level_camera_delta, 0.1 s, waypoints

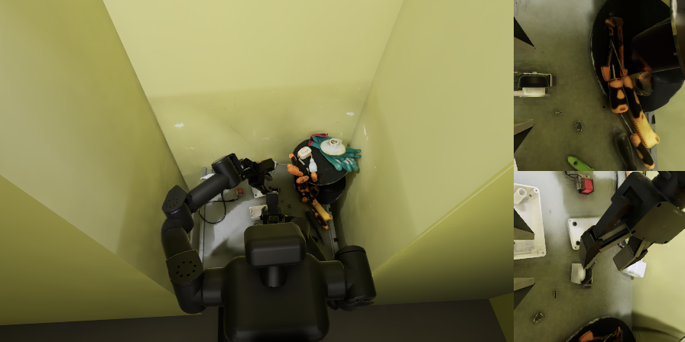R 35 1213 552, -3 69 72, 100 0 4, 38. L 33 1228 679, 61 79 -3, -6 0 -100, 64. Camera 1303, -2 85 53, 100 2 0

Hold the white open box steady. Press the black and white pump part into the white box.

R499499500501499500499 L502500500500500500498
